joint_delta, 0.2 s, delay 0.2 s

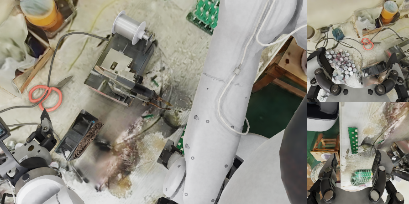R joints 0 -100 -31 -105 -19 15 77, 183 49 111, 17 -11 -98, 93 34 13, 80. L joints 89 -84 -93 -128 79 -6 -65, 455 252 261, 81 -9 -59, -13 -99 -3, 121. Camera 221 100 1002, 11 -11 -99, -70 -71 0

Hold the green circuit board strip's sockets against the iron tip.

done
